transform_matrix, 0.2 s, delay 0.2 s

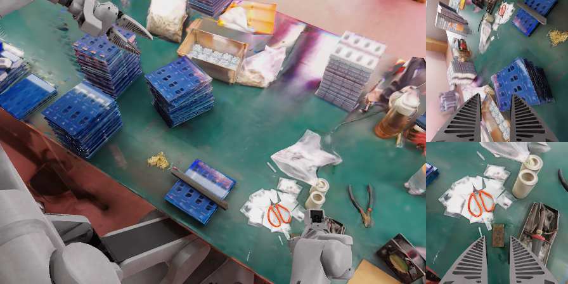R 538 -325 62, 27 30 -91, 74 -68 0, 44. L 522 409 349, 58 -46 -67, -62 28 -73, 58. Camera 105 -446 1089, 37 45 -81, 77 -64 0
right matrix: 0.620 0.735 0.273 0.538 0.672 -0.678 0.299 -0.325 0.405 -0.002 -0.914 0.062; gripper: 0.044
left matrix: -0.521 -0.624 0.582 0.522 -0.844 0.278 -0.458 0.409 0.124 -0.730 -0.672 0.349; gripper: 0.058

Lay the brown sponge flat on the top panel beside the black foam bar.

right matrix: 0.620 0.735 0.276 0.543 0.672 -0.678 0.297 -0.323 0.405 0.002 -0.914 0.056; gripper: 0.045
left matrix: -0.521 -0.625 0.581 0.522 -0.844 0.279 -0.457 0.409 0.124 -0.729 -0.674 0.349; gripper: 0.060
